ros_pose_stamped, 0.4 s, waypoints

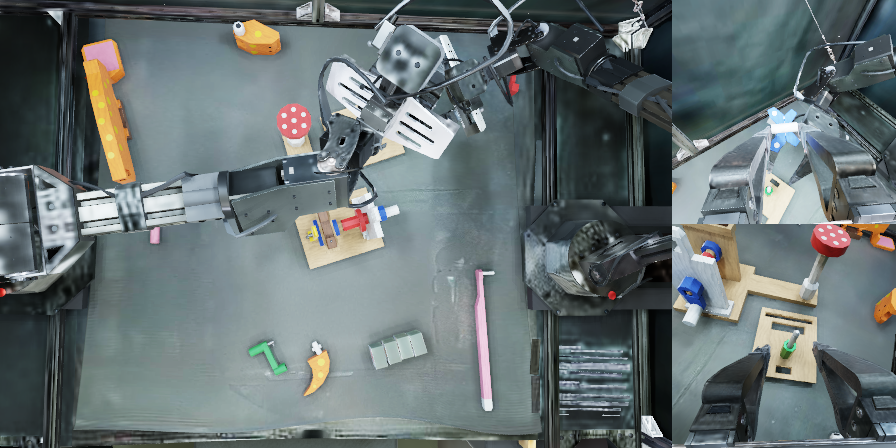R 227 -138 112, -31 78 -54, 87 46 16, 40. L 234 -127 295, 72 -55 -43, -56 -82 12, 25. Camera 10 10 846, 5 -6 -100, 1 -100 6
right_pose: {position: {x: 0.2273, y: -0.1384, z: 0.1124}, orientation: {x: -0.420, y: -0.771, z: -0.305, w: 0.368}}
right_gripper: {position: 0.0398}
left_pose: {position: {x: 0.2337, y: -0.1275, z: 0.2947}, orientation: {x: 0.815, y: -0.218, z: 0.496, w: 0.204}}
left_gripper: {position: 0.0246}

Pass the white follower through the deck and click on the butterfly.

right_pose: {position: {x: 0.2382, y: -0.1506, z: 0.0820}, orientation: {x: -0.495, y: -0.714, z: -0.292, w: 0.400}}
right_gripper: {position: 0.0403}
left_pose: {position: {x: 0.2317, y: -0.1179, z: 0.2256}, orientation: {x: 0.859, y: -0.235, z: 0.430, w: 0.149}}
left_gripper: {position: 0.0000}
